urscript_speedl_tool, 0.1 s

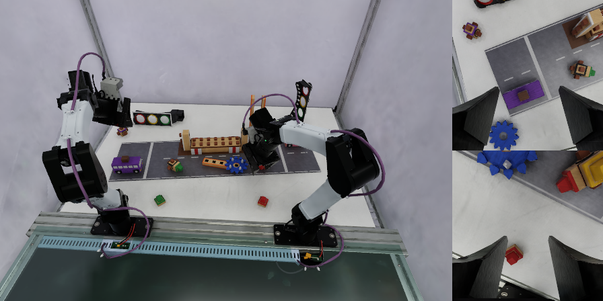R 116 728 670, -22 91 36, 88 3 48, 55. L -387 581 772, 24 62 75, 95 1 -31, 80. Camera 819, -1 69 73, 100 1 0

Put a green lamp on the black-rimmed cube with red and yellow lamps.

speedl(in_tool([0.006, 0.025, -0.001, -0.50, 0.13, 0.49]), a=5) # right
rq_move(98) # right
speedl(in_tool([0.000, 0.000, 0.000, 0.00, 0.00, 0.00]), a=5) # left
rq_move(22) # left
